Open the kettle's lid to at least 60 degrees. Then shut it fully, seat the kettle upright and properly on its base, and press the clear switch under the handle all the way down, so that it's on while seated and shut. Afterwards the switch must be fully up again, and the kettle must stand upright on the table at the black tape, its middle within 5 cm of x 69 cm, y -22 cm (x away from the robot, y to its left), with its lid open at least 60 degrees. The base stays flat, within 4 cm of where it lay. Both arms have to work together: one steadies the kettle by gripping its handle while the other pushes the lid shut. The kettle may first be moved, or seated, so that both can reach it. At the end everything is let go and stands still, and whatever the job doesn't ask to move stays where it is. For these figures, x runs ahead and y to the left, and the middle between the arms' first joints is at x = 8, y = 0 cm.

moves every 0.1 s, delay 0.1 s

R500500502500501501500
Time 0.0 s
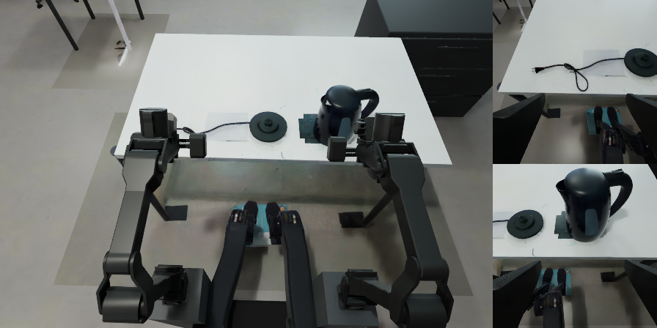C558 R574663369505568573600499494087 L454660372501566575600500499086

R501500507502502503500
R502499514504504506500
R503500522505506510500
R504501528506508513500
R506501532507510516500
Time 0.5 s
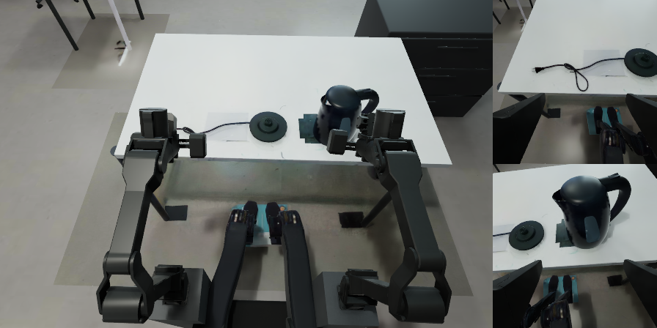C558 R575663377503563577598512486086 L454660372501566575600500499086

R508501536508511518500
R510502538510511520500
R512502540511511522500
R515503540511510524500
R517504539511510525500
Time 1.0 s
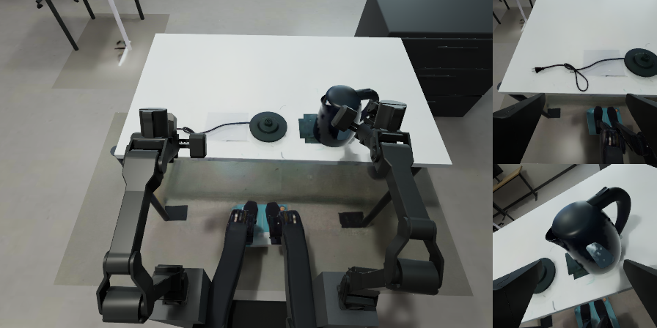C558 R581664395501552586586543473086 L454660372501566575600500499086

R518506536511509525500
R519508534511508526500
R520508530512507526500
R521508527512506525500
R521509522511504524500
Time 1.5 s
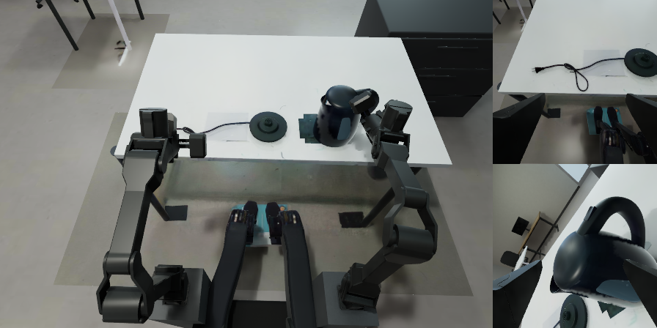C558 R592667412498533594554580474086 L454660372501566575600500499086

R520509518510503523500
R519510514509502522500
R518509511509501520500
R516509508508500518500
R514508505507500515500
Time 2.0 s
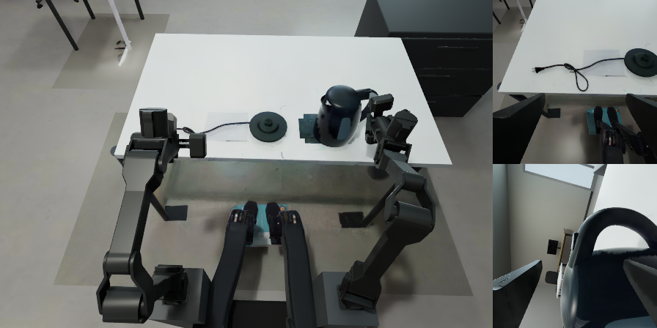C558 R603671419495514599519597487086 L454660372501566575600500499086

R512507502506499513500
R509506501505499510500
R506505500503499508500
R504503500502500504500
hold
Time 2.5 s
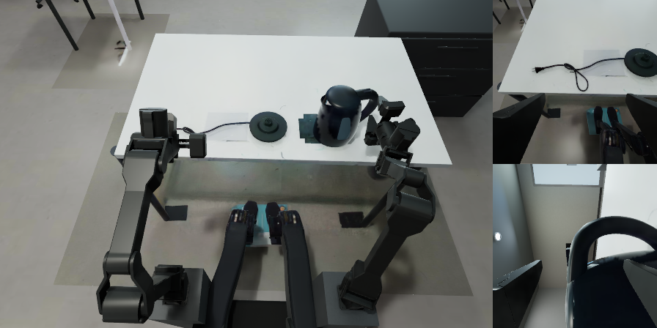C558 R608674420494505600500600495086 L454660372501566575600500499086

hold
hold
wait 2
R498499506500499500471
R497498512500499500471
R497498515500498500483
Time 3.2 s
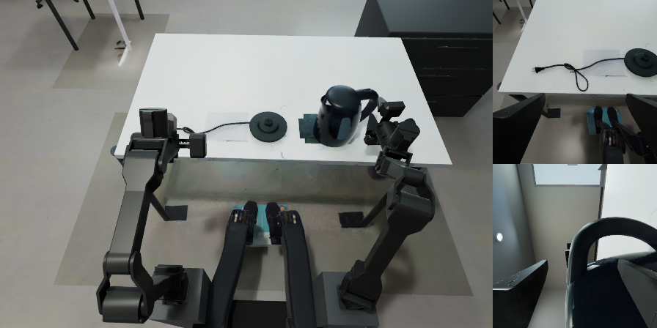C558 R608674422493504600500600496052 L454660372501566575600500499086

R497498515500498500505
R497498515
R497498514
R496498514500499500500
R497498514
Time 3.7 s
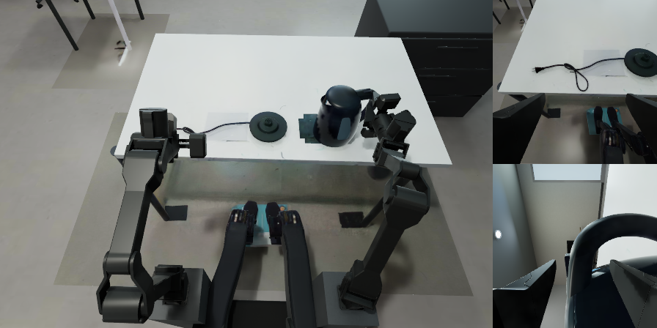C558 R607674429490504599500600496056 L454660372501566575600500499086

R497500515500498500500
R497499515
R497499512
R495499507500499500482
R493499504500498500482
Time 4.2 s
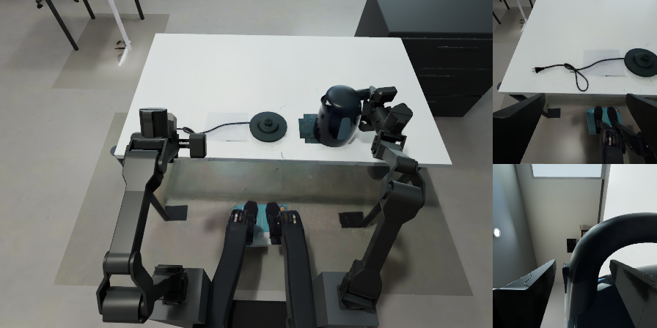C558 R606674435488504599500600496051 L454660372501566575600500499086

R496499502501499500460
R498500501500500500464
R498501501500499500468
R499502500500499500469
R499501500500500500469
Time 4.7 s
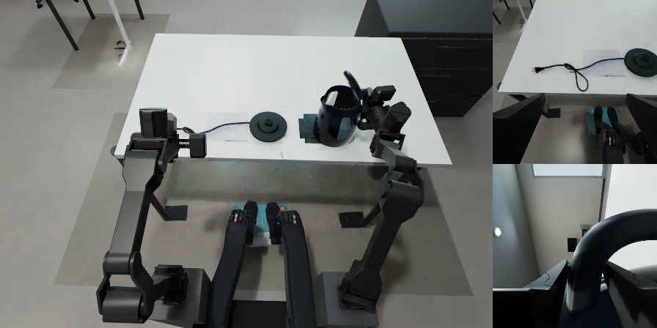C558 R605673436488504599500600496032 L454660372501566575600500499086

hold
R501502495499507500490
R502502490500514501490
R502502488500517501490
R503502488500518501490
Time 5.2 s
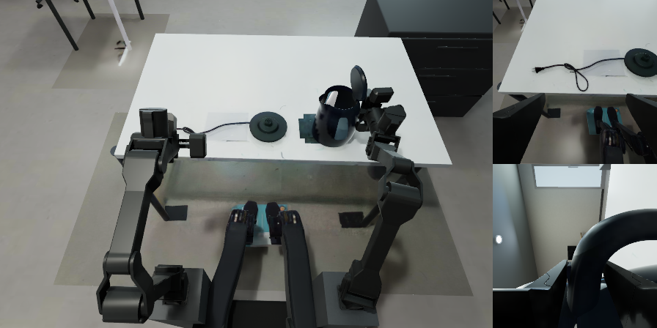C558 R605673433503503600499600497032 L454660372501566575600500499086

R502503488500518501490
R500503488500518501490
R499502488500517502490
R499502488500517502490
R498504488499517501490
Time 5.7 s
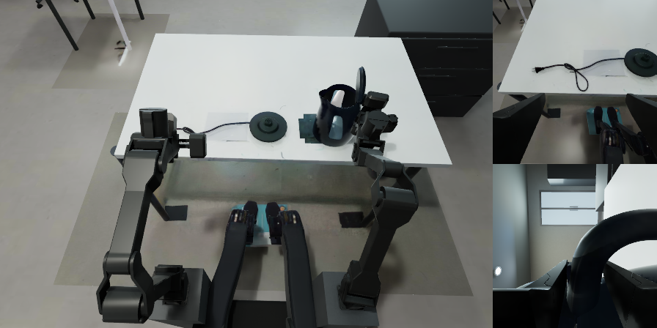C558 R606673427531503595498600497032 L454660372501566575600500499086

R497502487500518501490
R500500500500500500490
R500500500500500500490
R502508505
R503508506
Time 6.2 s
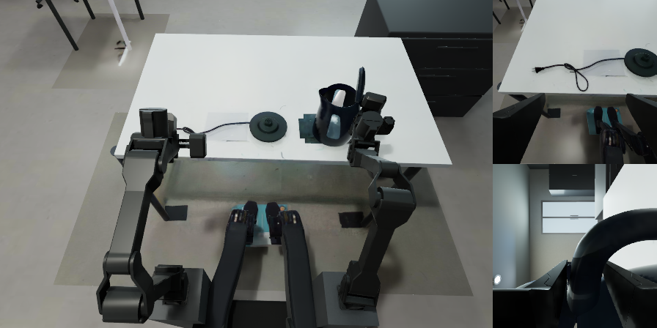C558 R606673427534503594498600498032 L454660372501566575600500499086

R501507503
R501507500
R501508500
R500509500498500500526
R500508500498500500526
R500508500498500500524
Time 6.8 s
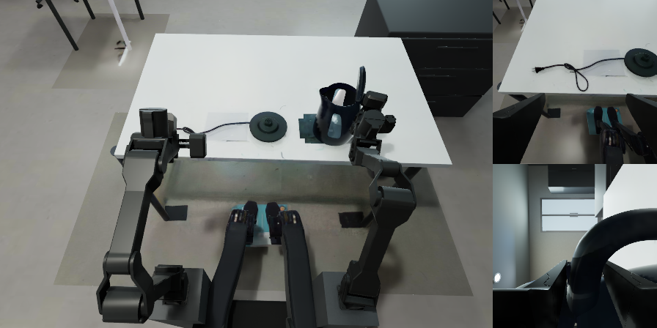C558 R607674428534504594498600497042 L454660372501566575600500499086

R499506501
hold
R498501501
R498502500
R499502500
R499503500
R499502496
R498503491
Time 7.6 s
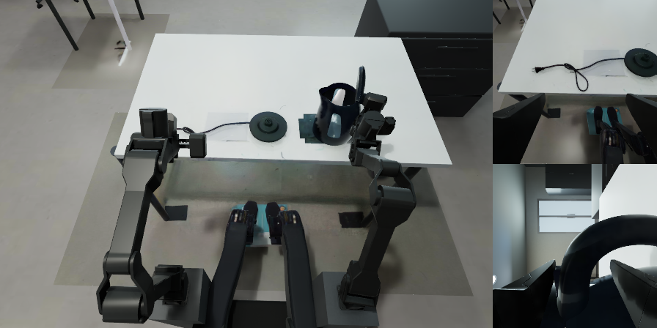C558 R607676428534506594498600495057 L454660372501566575600500499086

R498502489
R497501489
R497501489
R498501489
R498501488
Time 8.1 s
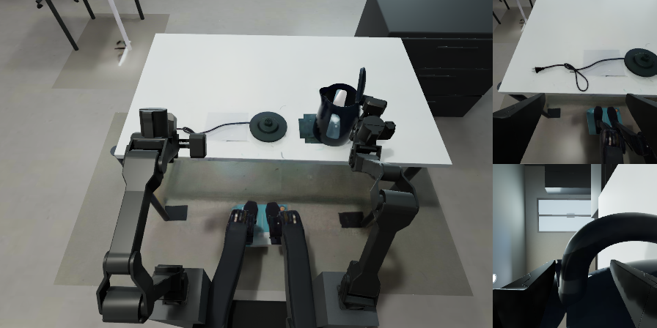C558 R606676422534506594498600495057 L454660372501566575600500499086

R498500488
R499501490498498496500
R500499492497495492500
R502500495495493488500
R504501498494491485500
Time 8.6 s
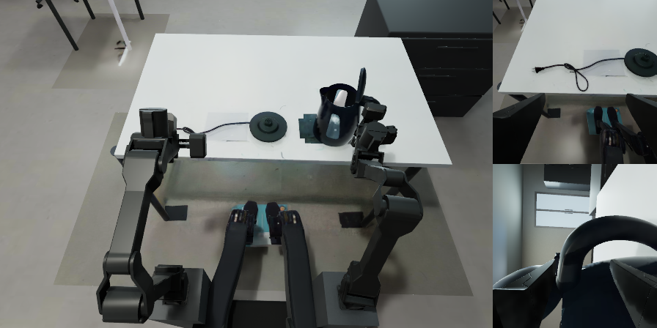C558 R605677418528508596507599490057 L454660372501566575600500499086

R505501499493491484500
R504501499493491485500
R504500500493491485500
R505500500494491485500
R505500500494491484500
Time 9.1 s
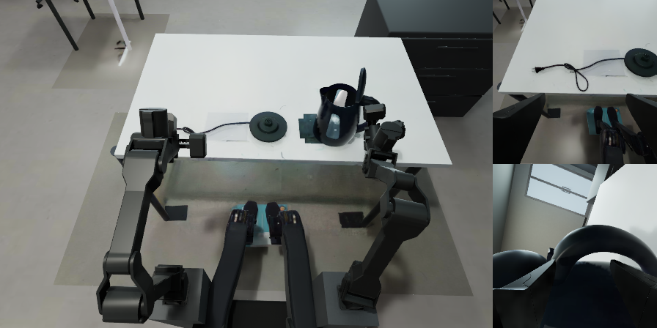C558 R606679417514515598534592480057 L454660372501566575600500499086

R504501500494491485500
R505501500493491485500
R504500500493491485500
R505500500494491484500
R504500500494490484500
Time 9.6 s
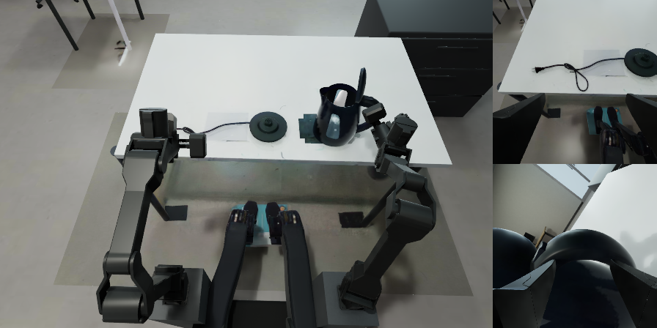C558 R607681417504525597556580478057 L454660372501566575600500499086

R504501501494490485500
R505502501493491485500
R505502501493493484500
R505501501493494483500
R506502502493494483500
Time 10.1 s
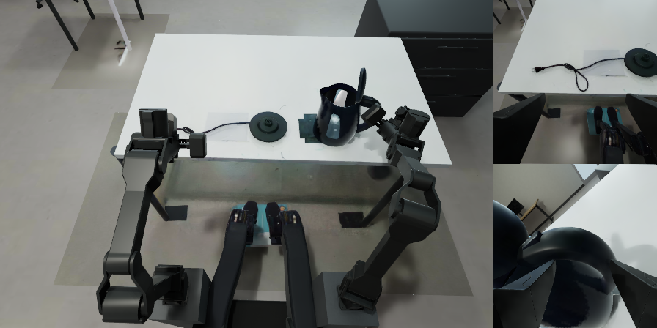C558 R609683417495536593578560480057 L454660372501566575600500499086

R506502502492494483500
R505503502492493484500
R505503502492492485500
R504501501495495490500
R503500501496495491500
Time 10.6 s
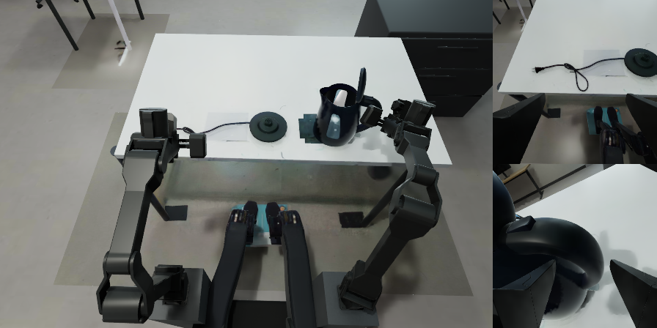C558 R611686417494551586594533487057 L454660372501566575600500499086

R503501501495494490500
R504501501495494491500
R504501501496494491500
R504502501495493490500
R503502501495493490500
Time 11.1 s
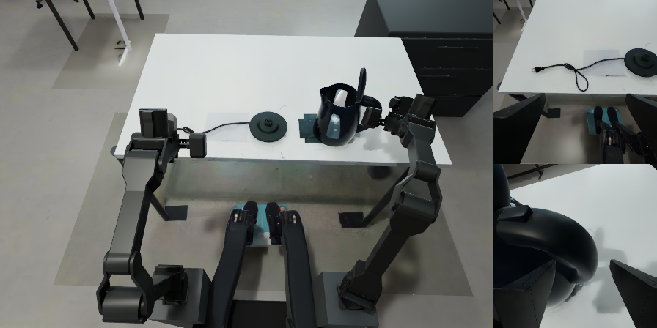C558 R612687417493559581598518496057 L454660372501566575600500499086

R504500502496493491500
R504501502496492491500
R504501502496493491500
R503502502497494492500
R503502502497495493500
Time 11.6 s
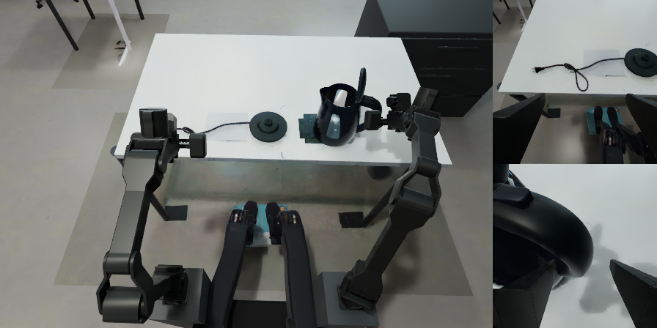C558 R613689417492565575600505507057 L454660372501566575600500499086

R502502503497494494500
R502501502498495495500
R501500501499498497500
hold
hold
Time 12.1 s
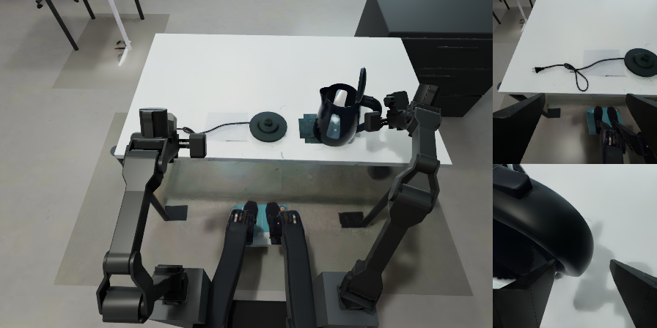C558 R614690418491569572599498514057 L454660372501566575600500499086

hold
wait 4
R499504503 L505498503501502500460
R497508507501499500500 L510497506501504500460
R497510508 L512496507502506500460
R497512508 L512495507502506499460
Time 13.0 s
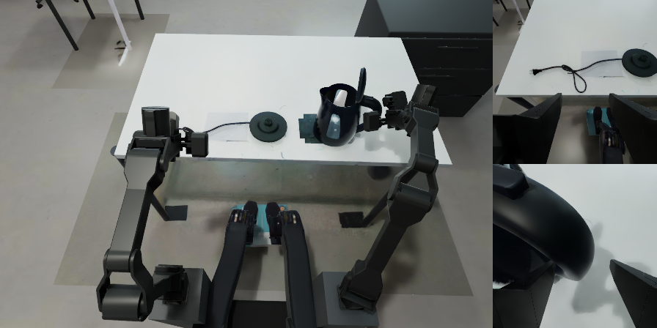C558 R613692420491568572599497515057 L456660373503566575600500496039

R496511508501499500500 L512495507502506499471
R496510508 L512496508502506499482
R498506505 L512496508502506500500
R499503502 L512496507502506500500
R500500500500500501460 L512495507502505500500
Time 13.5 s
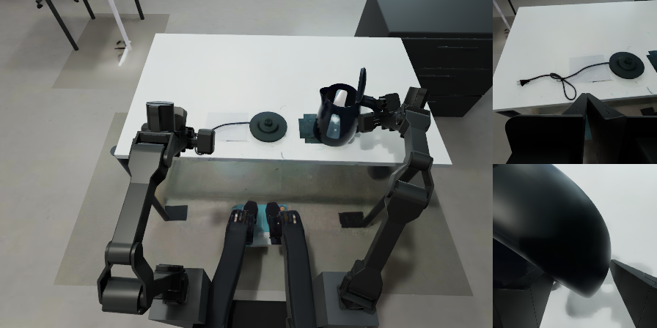C558 R612697423490568573599497516057 L462658377512563577599499485000

R501500499500500501460 L513495507502505499500
R499500494501506500460 L512495507502505499500
R498500489501512500472 L511496507502505500500
R498501489500511501473 L507497505501504500500
R496500490500510501473 L508497504501504500500
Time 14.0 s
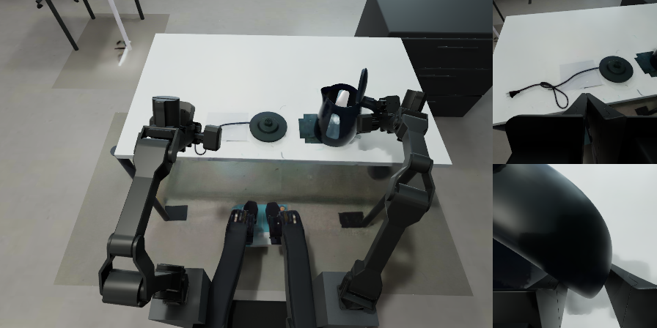C558 R611696420498567574600498504027 L468656380519561577597499476000

R495501488500512500490 L509497505501504499500
R495501490500510500490 L508497505501504500500
R494501490500511501490 L508497505502504500500
R494501488500513501490 L509496505502504500500
R494501490500511500490 L507497505501503500500
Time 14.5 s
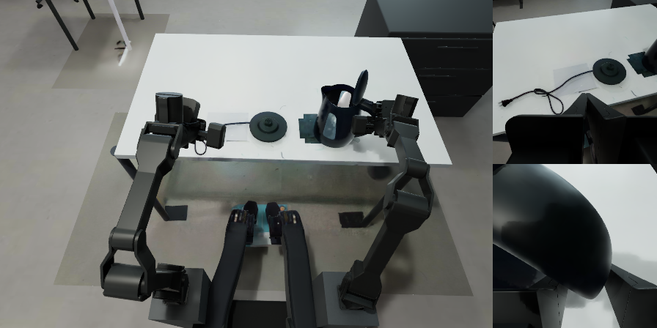C558 R609696415513568573599499484027 L472655383525559577595499470000

R494501491501510500490 L508497505501504500500
R493501489500512501490 L509496505502504499500
R493501491500511501490 L508497504502503499500
R492501491500511500490 L508496505501504500500
R491502490500512500490 L509497506501505500500
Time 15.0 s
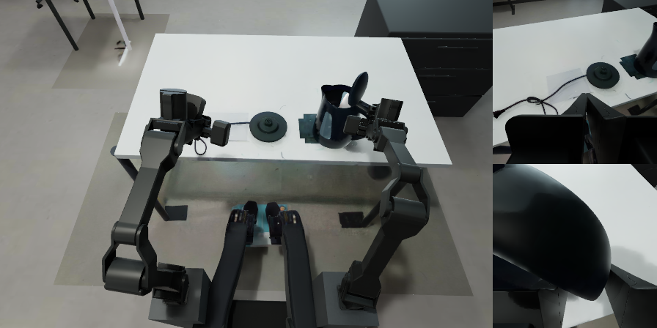C558 R606696412525567570594499467026 L475654385529558576594499465000

R492502492500510501490 L507497504501504500500
R492501492500510501490 L508497504502503499500
R490502491499512501490 L509497505502504500500
R491501492500511500490 L508497505501504500500
R491502493500510500490 L508497505501504500500
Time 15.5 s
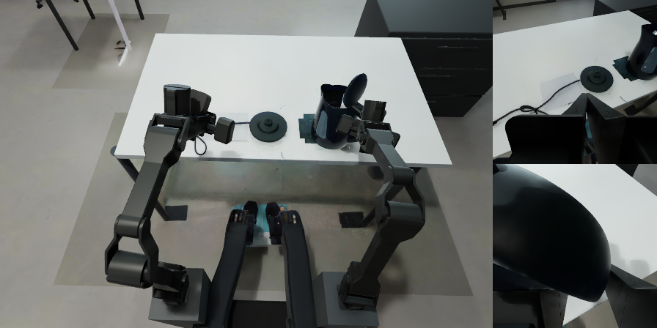C558 R602696408539567563586499449025 L480653387535556575591499459000

R490501492500512501490 L509497505501504499500
R491502493500510501490 L508497504501503499500
R495501496499505500490 L509497505501504500500
L511496506502505500500
R500500500500500500533 L512495507502506500500
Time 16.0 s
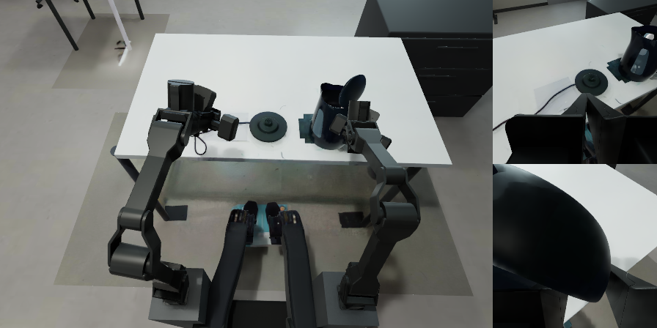C558 R599696406547567557578499437025 L484652390541554574588499452000

R500500500500500500533 L512496507502506499500
R499497499504494498540 L512495508502506499500
R497491500509488497536 L512496507502506500500
R497489500511485496519 L507497504502503500500
R496488500511485496507 L503499501
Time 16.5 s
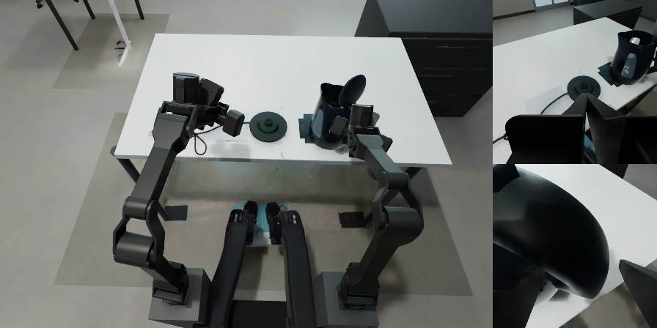C558 R598694406542562566584500446082 L489650393548552571583500444000

R495488500511485496500
R496489499511486496500
R498493499507491498500
R497494499506491498500
R496493499507490498500
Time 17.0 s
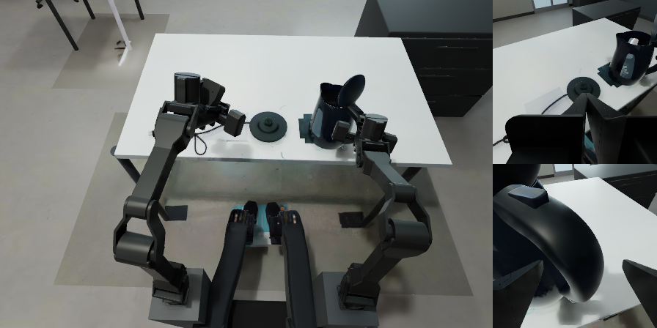C558 R596689406528548583594504466084 L490650393548551571583500444000

R497493499507490498500
R498493499506492498500
R498493500506492498500
R497493500506492498500
R497495499505493498500
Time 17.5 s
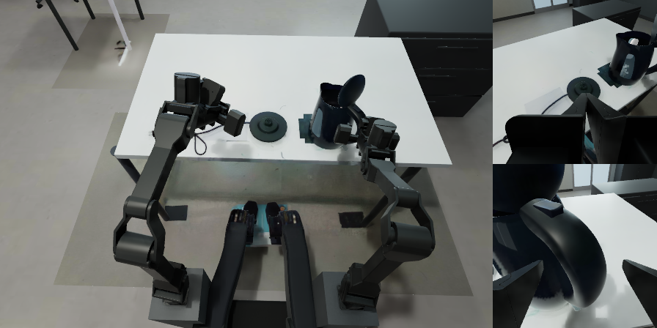C558 R594686405516537591598504481084 L490650393548551571583500444000

R498495499505494498500
R498495499505494498500
R498495499505494498500
R498496499504494499500
R498496499504494499500
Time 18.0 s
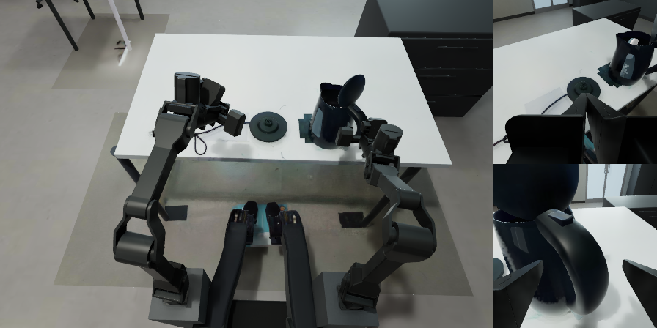C558 R593683405506528596600503493084 L490650393548551571583500444000

R498497499504494498500
R498497499504494498500
R498495499505493498500
R498495499505493499500
R499496499504494499500
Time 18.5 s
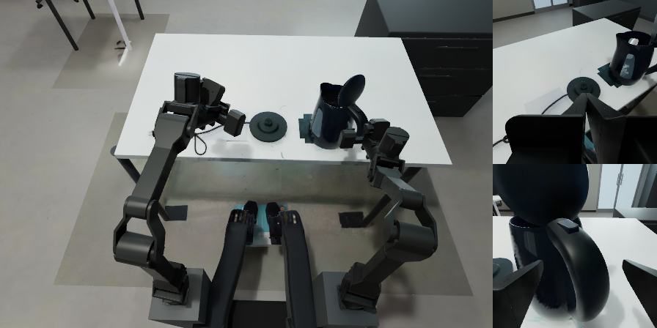C558 R592681405497521598600501503084 L490650393548551571583500444000

R499498500502497499500
hold
hold
hold
hold
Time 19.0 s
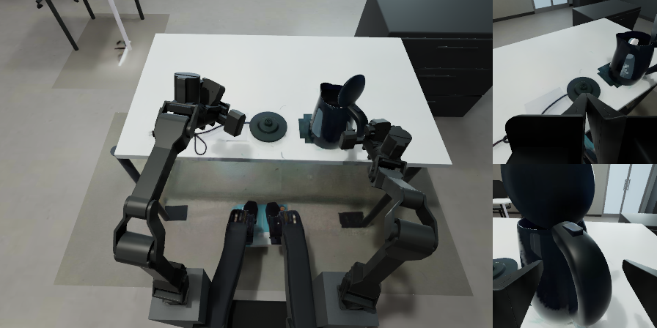C558 R591680405493518598600500508084 L490650393548551571583500444000

hold
R498500503 L500499498
R494501508 L502498496499500499500
R491501509 L502499497
R490501506500499500500
R488501501
R488500498500499500500
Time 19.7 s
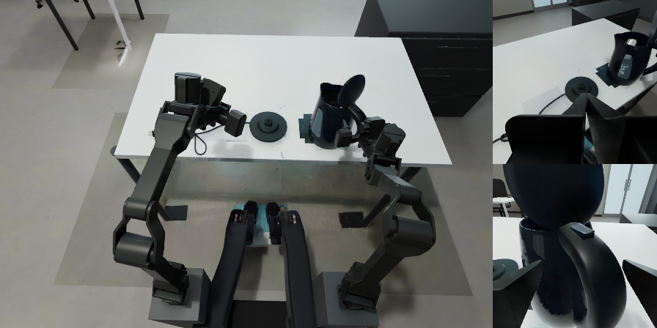C558 R587681407492518598600499508084 L491649392548552571583499444000

R488500495500498501491
R488501494500497501491
R487501494500497500490
R487501494500497500500
R488500495500497500488
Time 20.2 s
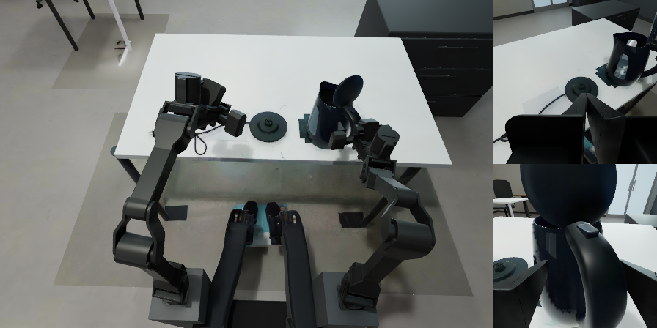C558 R582681405489518598599500511064 L491649392548551571583499444000

R487500495500497500500
R493498502500497500500
R498497510501496500500
R501495514502497500500
R500496514501497500500
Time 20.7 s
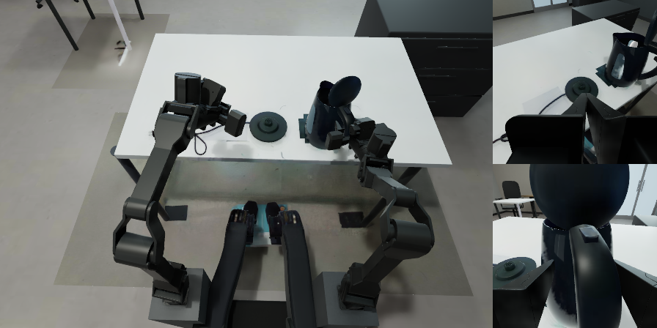C558 R579680406484517597599500516059 L491649392548551571583499444000

R499497514501498501500
R497498514
R496499514501499501500
R495498514
R498499509
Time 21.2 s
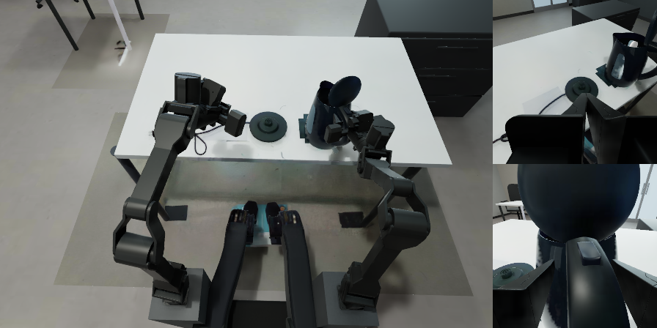C558 R578679413481515597598500519059 L491649392548551571583499444000

R499499503
R500500500500500500460
R500501500500500500460
R500501500500500500460
R500501501500500500468
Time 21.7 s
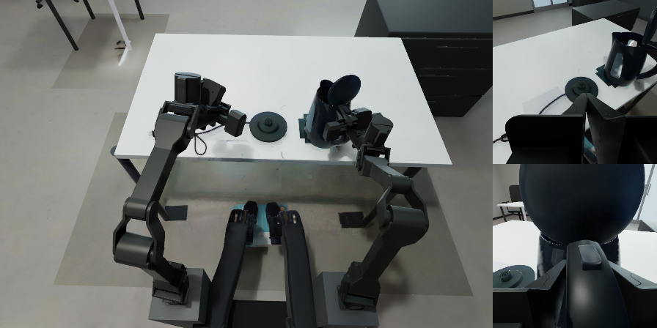C558 R577679415480515597598500520033 L491649392548551571583499444000

R501501500500501500468
R501500500500501500468
R500495500
R500489500
R500486500
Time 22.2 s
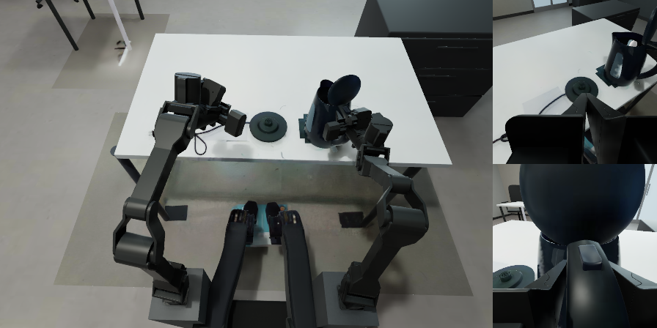C558 R577679415481516597598500520033 L491649392548551571583499444000

R501483500
R501480500
R500478500
R500476500
R500476500
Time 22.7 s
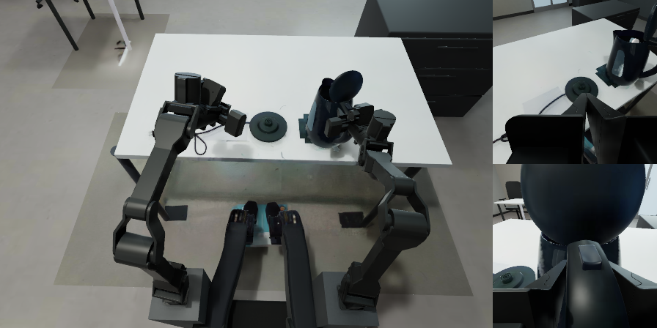C558 R578674415481519596598501519032 L491649392548551571583499444000

R500483500
R500483500
R500482500
R500481500
R500482500
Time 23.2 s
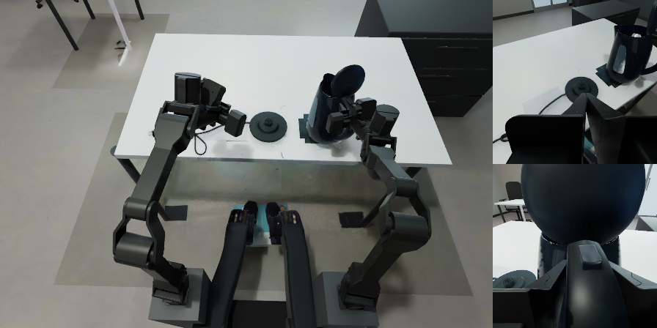C558 R578669415481519596598501519032 L491649392548551571583499444000

R500483500
R500484500
R500485500
R500485499
R500485499
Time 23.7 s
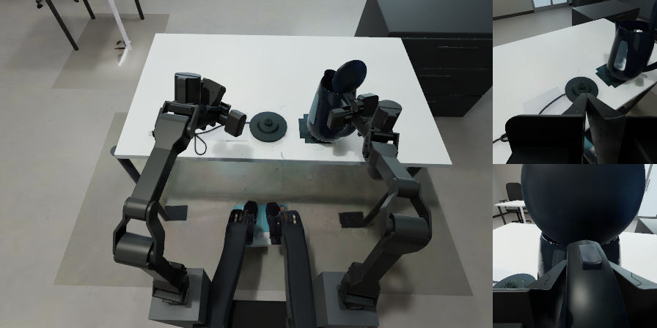C558 R578666416481519596598501519032 L491649392548551571583499444000

R500485499
R500486500
R500485500
R500487499
R500486499
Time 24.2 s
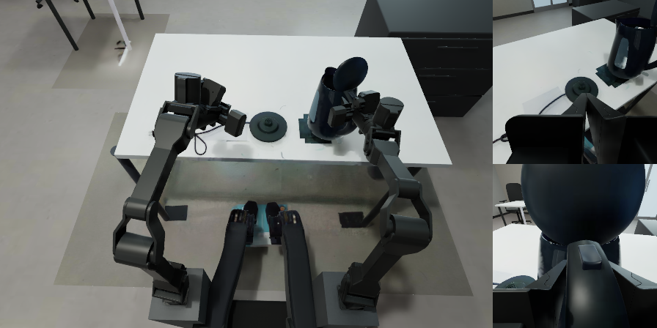C558 R578664416481519596598501519032 L491649392548551571583499444000

R500487499
R500486500
R500486500
R500486499
R500486499
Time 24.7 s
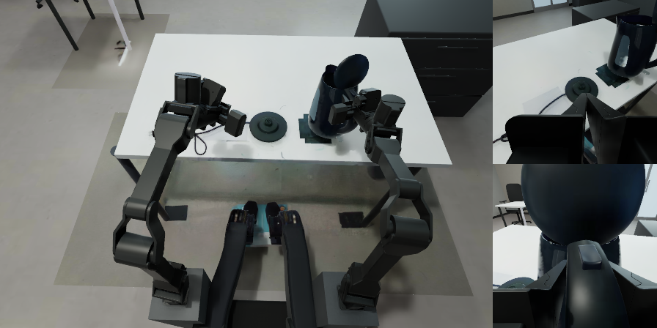C558 R578662416481519596598501519032 L491649392548551571583499444000

R500487499
R500488499
R500490499
R500490499
R500490499
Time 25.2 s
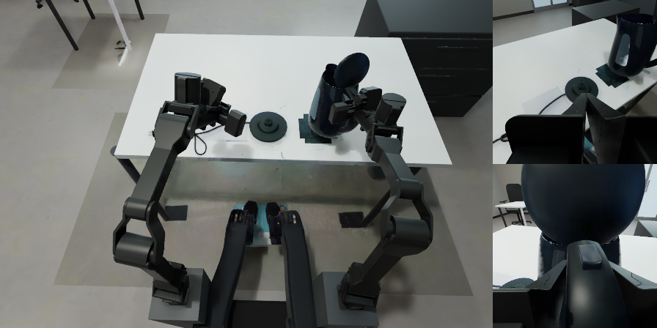C558 R578660416481519596598501519032 L491649392548551571583499444000

R500493500
R499495500
R500495499
R500495500
R500495500
R500495500
R500495500
R500495500
R500496499
R500496499
R500497500
R499497500
R500496500
R500497499
R500497499
R499498500
R499496500
R500496499
R500497500
R500497500
R500496499
R500496499
R500497500
R500497500
R486497504501497500490
R451499513502490500490
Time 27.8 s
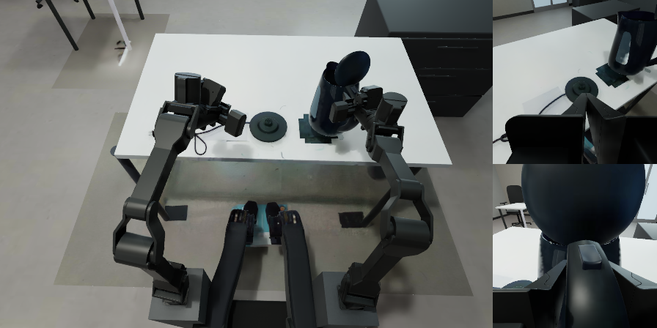C558 R578659416481517597598501519032 L491649392548551571583499444000

R408502519504482501490
R381507516504478501490
R385507506503480501490
R421504500502487501490
R468500499501494501490
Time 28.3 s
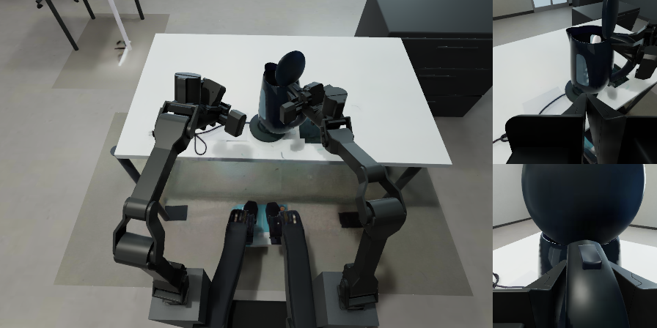C558 R531664422453514587588501548032 L491649392548551571583499444000

R497497501
R503495501
R500496499
R498497499
R500497499
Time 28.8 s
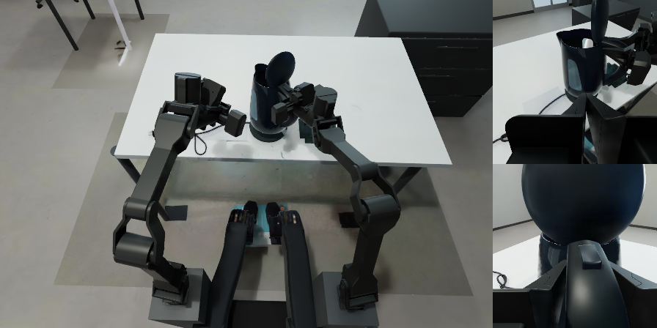C558 R527664422451514586587501549032 L491649392548551571583499444000

R500495499
R500496500
R500496500
R500495499
R500496499
R500497500
R500496500
R500495499
R500496499
R500497500
R500496500
R500495499
R499496499
R500497500
R500497500
R499501499502500499490
R499505499
R499507499
